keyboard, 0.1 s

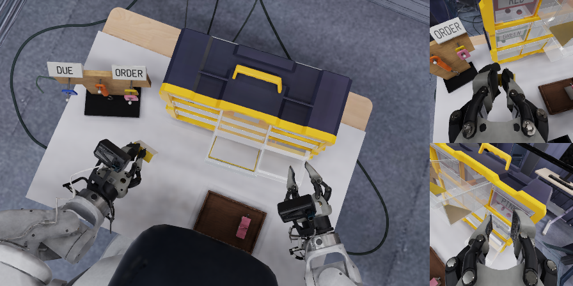R 180 1083 114, -24 10 96, 91 -32 26, 31. L -170 1138 155, 52 43 74, 82 0 -57, 3. Camera 1376, 0 99 15, 100 0 0

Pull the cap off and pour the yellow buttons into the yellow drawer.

R> r4 s5 i1 q2 l1 z7 L> d8 r12 w1 i2 l1 x3
